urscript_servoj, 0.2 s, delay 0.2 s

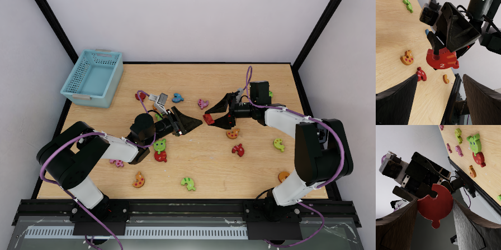R joints 9 96 52 -3 -63 68, 307 -87 175, 17 93 -33, -41 -24 -88, 49. L joints -39 98 30 68 18 -59, 284 -31 178, 54 -84 0, -45 -29 84, 66. Camera -119 -3 849, 50 0 -86, 0 -100 0
servoj([0.1656, 1.6716, 0.9000, -0.0461, -1.0933, 1.1863]) # right
rq_move(115) # right
servoj([-0.6815, 1.7111, 0.5318, 1.1859, 0.3206, -1.0237]) # left
rq_move(66) # left

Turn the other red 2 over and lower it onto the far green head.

rq_move(151) # right
servoj([-0.7241, 1.7794, 0.6218, 1.1391, 0.2788, -1.0163]) # left
